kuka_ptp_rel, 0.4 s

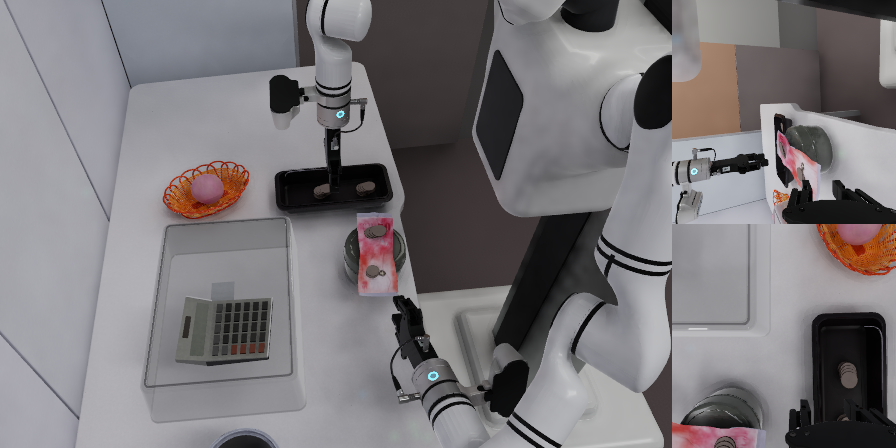R joints 54 87 -137 -92 -113 -81 246, 294 -155 110, 0 1 -100, 2 -100 -1, 43. L joints -12 -112 48 35 114 107 46, 216 142 99, 13 -93 -33, 4 34 -94, 30. Camera 360 596 855, -6 -65 -76, -100 10 0

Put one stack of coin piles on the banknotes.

R: PTP_REL {A1 -3.83, A2 -1.25, A3 -1.20, A4 3.44, A5 -0.79, A6 3.96, A7 -6.42}
R: GRIP(44.5)
L: GRIP(29.9)
